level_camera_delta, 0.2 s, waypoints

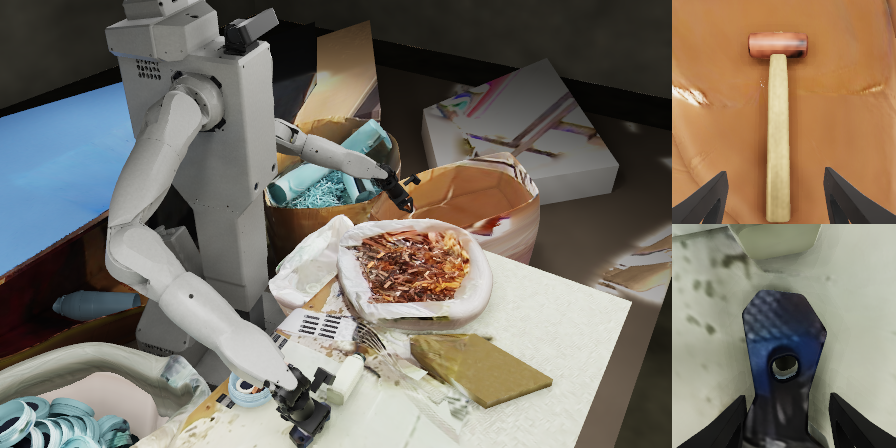R -58 1191 922, 19 94 30, 80 2 -60, 50. L 286 1348 2092, 52 83 19, 34 0 -94, 59. Camera 1222, 0 56 83, 100 0 0

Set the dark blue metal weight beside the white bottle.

R497510497499501501458 L500500500500500500501
